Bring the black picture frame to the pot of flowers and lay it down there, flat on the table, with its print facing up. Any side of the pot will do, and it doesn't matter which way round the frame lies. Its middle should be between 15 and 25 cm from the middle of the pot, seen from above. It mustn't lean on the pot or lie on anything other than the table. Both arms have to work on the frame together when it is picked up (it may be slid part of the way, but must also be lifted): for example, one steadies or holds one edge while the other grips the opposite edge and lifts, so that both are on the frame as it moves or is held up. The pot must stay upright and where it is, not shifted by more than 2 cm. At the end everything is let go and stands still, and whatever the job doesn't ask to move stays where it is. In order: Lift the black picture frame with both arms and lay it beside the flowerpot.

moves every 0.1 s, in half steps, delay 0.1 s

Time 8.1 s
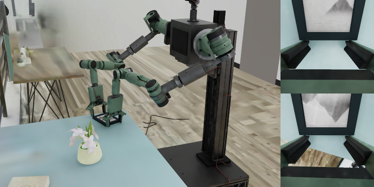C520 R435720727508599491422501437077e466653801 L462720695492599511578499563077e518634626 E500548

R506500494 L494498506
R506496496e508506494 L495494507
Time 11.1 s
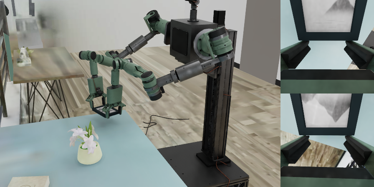C520 R435705725508599492422501437077e463649795 L462706692493599510577499563077e513622621 E500548

R504498495 L498498506 B506518520
R504498495 L496498505 B506519521
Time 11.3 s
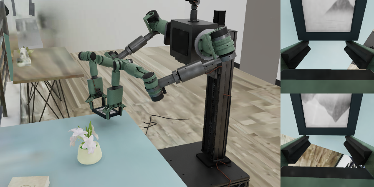C520 R435705721508599492423501436077e463649792 L463706689493599509577499564077e515622618 E500548

R503498497 L496498505 B506519521
R503500497 L496498505 B506519521
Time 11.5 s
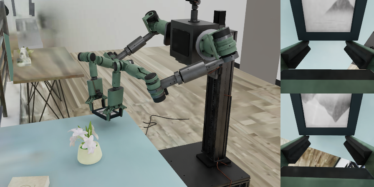C520 R436705716508599492424501435077e462649787 L464706684493599509575499566077e517622615 E500548

R504500495 L496498505 B506519521
R504498495 L498496506 B506519521
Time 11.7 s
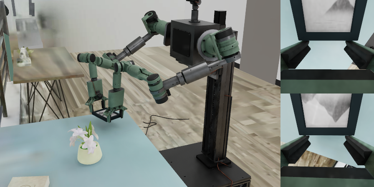C520 R436705710508599492426501433077e461649782 L465706679492599509574499567077e520622611 E500548

R503498497 L496496505 B506519521
R503498497 L496498505 B506519521
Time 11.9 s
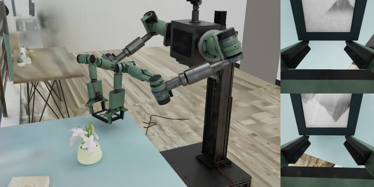C520 R437705704509599492427501431077e460649776 L467706673492599509572499569077e523622606 E500548

R504498495 L496498505 B506519521
R504500495 L496498505 B506518520
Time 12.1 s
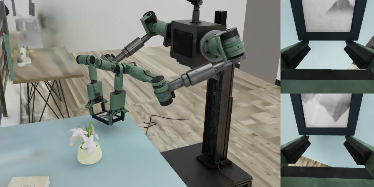C520 R438705699509599493428501430077e460649772 L468706669492599509571499570077e525622603 E500548

R504500497 L496498505 B506518520
R504498497 L496498505 B506518520
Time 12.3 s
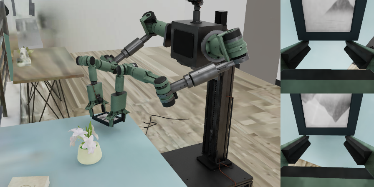C520 R439705694509599493430501429077e459649767 L470706665492599509570499571077e528622599 E500548

R504498497 L496498504 B506518521
R505498496 L497498505 B506519521
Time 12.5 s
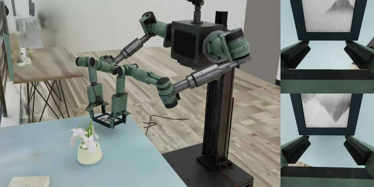C520 R440705688509599493431501427077e459649761 L471706659492599509568499573077e531622595 E500548

R505500496 L495498504 B506519521
R504500497 L495498504 B506519521
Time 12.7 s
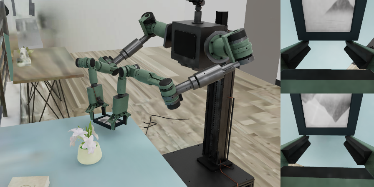C520 R441705684509599493433501426077e458649757 L473706655492599508567499574077e533622592 E500548

R504498497 L495498504 B506519521
R505498496 L495498504 B506518521
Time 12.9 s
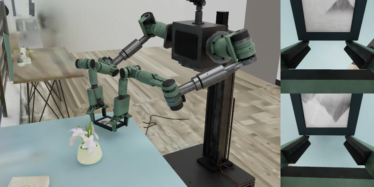C520 R442705678509599493434501425077e458649752 L474706651491599508566499575077e536622589 E500548

R504498498 L497498505 B506518521
R505498499 L497498505 B505514515
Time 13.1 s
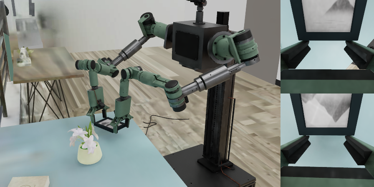C520 R443705673509599493435501424077e458649747 L476706646491599508564499577077e539622585 E500548

R507500497 L495496504 B504509510
R505500496 L495496504 B503505505
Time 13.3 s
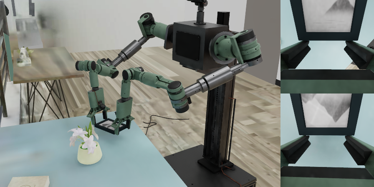C520 R444705668509599494437501423077e458649743 L478706642491599508563499578077e542622583 E500548

R504498498 L495498504
R504498498 L495498504
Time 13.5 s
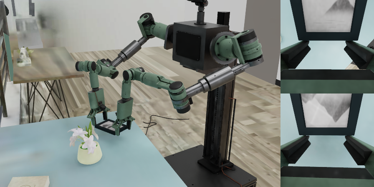C520 R445705667510599494437501422077e458649741 L479706640491599508562499578077e543622581 E500548

R504498498 L497498505
R504500498 L495498504
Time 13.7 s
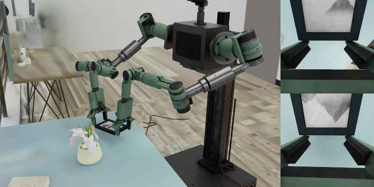C520 R445705667510599494437501422077e458649741 L479706640491599508562499578077e543622581 E500548

R505500496 L495498504
R505498496 L495498504
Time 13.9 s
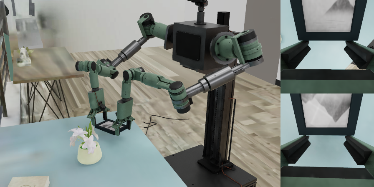C520 R445705667510599494437501422077e458649741 L479706640491599508562499578077e543622581 E500548

R504498498 L495498504
R504500486498496499500 L498498496501496503500
R506500475498492499500 L502498489501492503500
R506502471498492499500 L503502483502492501500
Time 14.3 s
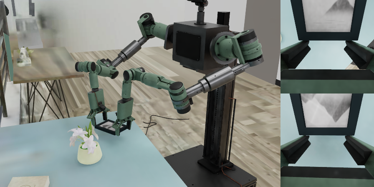C520 R445706666510599493438501421077e458649740 L479706640490599508561500579077e543622580 E500548

R506504468498494499500 L502504482502492501500
R505506470498494499500 L501506484499492502500
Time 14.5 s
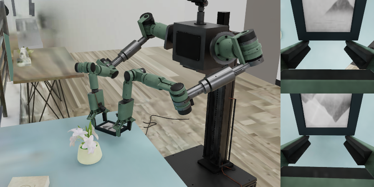C520 R445706663510599493440501420077e458648738 L480706638490599507560500580077e544623579 E500548

R506508471498494499500 L501508487499492502500
R507512474501494498500 L501512487502494501500
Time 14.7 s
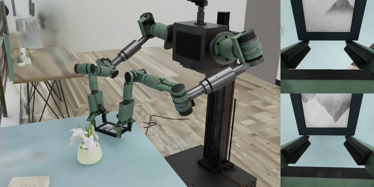C520 R445707659510599493443500418077e459646735 L480708635490599506557501582077e545624577 E500548

R508514476501494498500 L500516488502494501500
R506518480e519502481 L499520490
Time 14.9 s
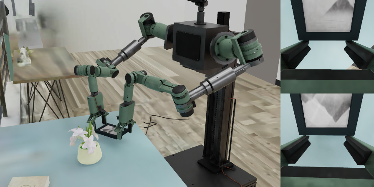C520 R445709658510599494444501417077e459646734 L481709634490599506556500583077e546625576 E500548

R506520483498496499500e518506486 L500522493502496501500
R507522485 L499522494
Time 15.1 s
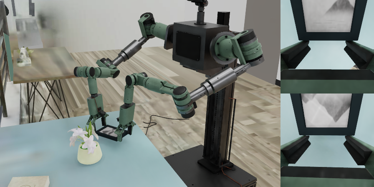C520 R445710656510599494445501416077e461645732 L481711633490599506554500584077e547626576 E500548

R505524489 L497524498
R505524492 L497524501501498503500
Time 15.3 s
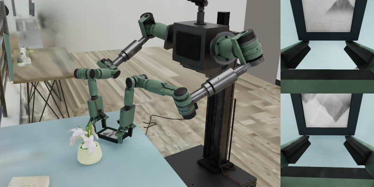C520 R445713655510599494446501416077e462646731 L481714632490599506554500584077e548627575 E500548

R506526494498498499500 L496526502
R505522496 L495522504
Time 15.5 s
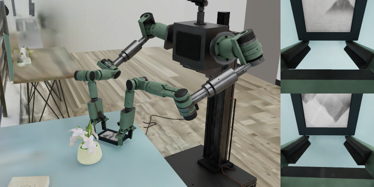C520 R445716654510599494446500416077e462646731 L482717632489599506553500585077e549629575 E500548

R504518498 L496516502
R506514499 L498512503
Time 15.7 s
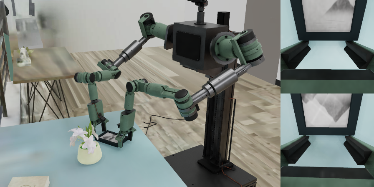C520 R445718654510599494446500416077e463647731 L481719632489599506553501585077e549630576 E500548

R506510499e513506494 L497508505
R503504499e511504493 L498504503
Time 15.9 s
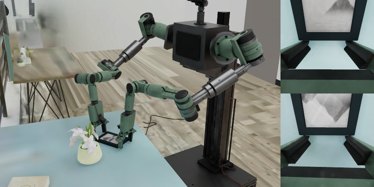C520 R445719654510599494446500416077e464647731 L482720632489599506553501585077e549630576 E500548

R500502500 L500502500
R496500502 L504500498
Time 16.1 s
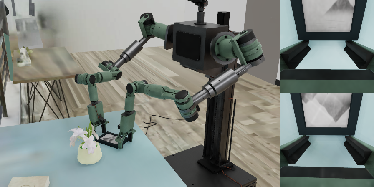C520 R445720654511599494447500415077e465648731 L482721632489599506553501585077e550631576 E500548

R492500505 L509498494
R489498507 L511498493
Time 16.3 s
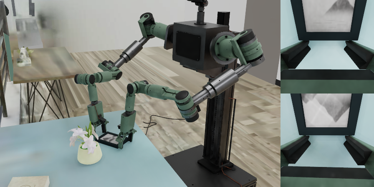C520 R445720654511599493447500415077e464648731 L482720632488599507553500585077e550631575 E500548

R489496507 L513496491
R490486508 L510486492
